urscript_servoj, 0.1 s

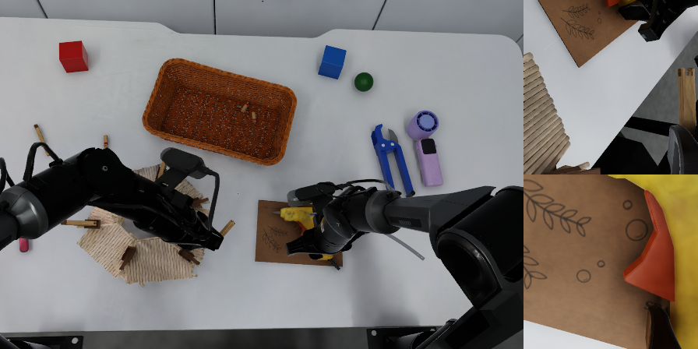R joints 31 106 -35 -6 25 22, 200 -176 20, 0 0 -100, 26 -97 0, 29. L joints -35 85 -47 -51 49 33, 172 29 203, -13 -63 -76, -49 -63 60, 6. Camera 3 7 862, 38 -8 -92, -2 -100 7
servoj([0.5390, 1.8419, -0.6093, -0.1125, 0.4316, 0.3777]) # right
rq_move(181) # right
servoj([-0.6054, 1.4833, -0.8236, -0.8919, 0.8487, 0.5701]) # left
rq_move(239) # left

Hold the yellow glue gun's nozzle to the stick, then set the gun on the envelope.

servoj([0.5391, 1.8214, -0.6154, -0.1032, 0.4599, 0.3680]) # right
rq_move(255) # right
rq_move(255) # left
